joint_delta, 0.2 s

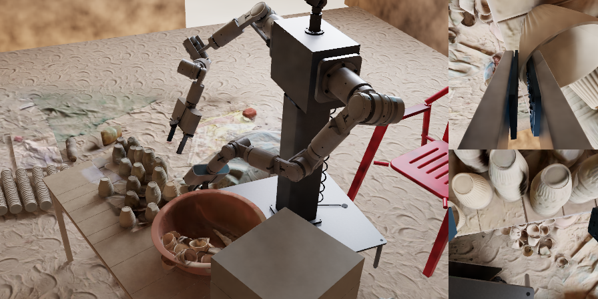R joints -41 69 33 -101 33 94 51, 469 -222 186, 42 6 -91, 14 -99 0, 94. L joints -105 -115 150 -55 4 49 -160, 439 -93 43, 32 -48 -82, 95 17 27, 5. Camera 867 1474 1346, -28 -78 -56, -94 34 0

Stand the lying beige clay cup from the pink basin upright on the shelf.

L500500500500500500500519
